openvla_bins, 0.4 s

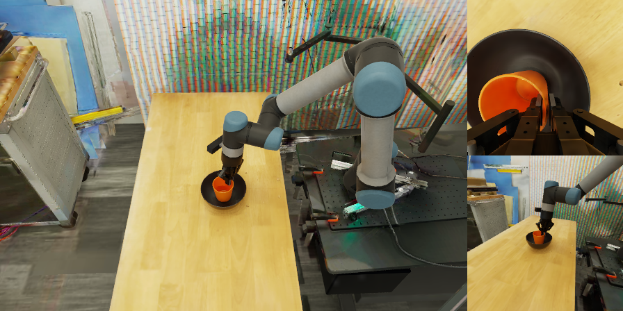R -16 92 1318, -8 71 70, 63 -50 59, 6. Camera 1140, 0 -65 -76

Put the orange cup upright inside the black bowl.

128 126 127 128 128 128 139
